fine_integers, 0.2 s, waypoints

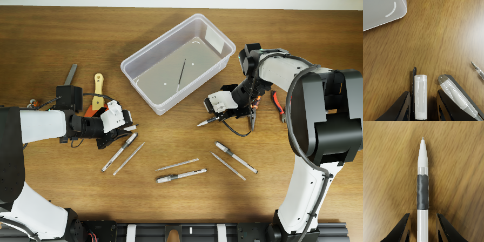R 339 -129 15, -18 44 -88, 92 40 1, 25. L 290 153 14, 22 -68 -70, -95 -31 1, 25. Camera 39 -1 747, 36 -1 -93, 1 -100 1
33899,-12900,1480,-14824,-22618,-3828,2484,29046,15291,1378,20571,-14839,8594,2525

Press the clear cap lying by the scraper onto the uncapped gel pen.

33532,-13010,1287,-14889,-22695,-3632,0,29208,15441,1360,20661,-14908,8555,0
